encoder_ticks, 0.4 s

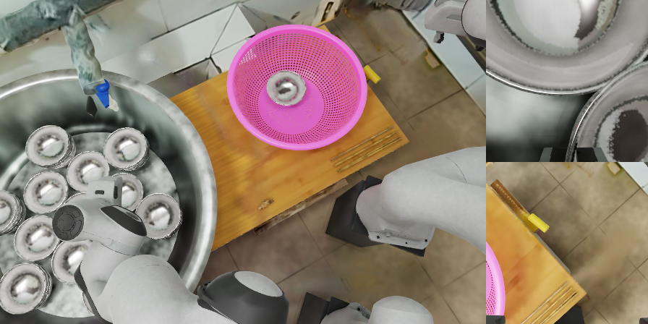R joints -53 -45 -27 -154 -21 111 63, 39 -511 343, -1 -1 -100, -99 -13 1, 78. L joints 14 48 -20 -97 7 148 20, 682 107 45, 7 -19 -98, 34 -92 21, 5. Camera 313 110 995, 11 -27 -96, -93 -37 0
1447,1533,1742,294,1807,3316,2766,78,2202,2595,1820,940,2127,3732,2272,5

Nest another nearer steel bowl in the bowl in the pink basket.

1447,1533,1742,294,1807,3316,2766,78,2232,2551,1795,904,2111,3719,2289,0
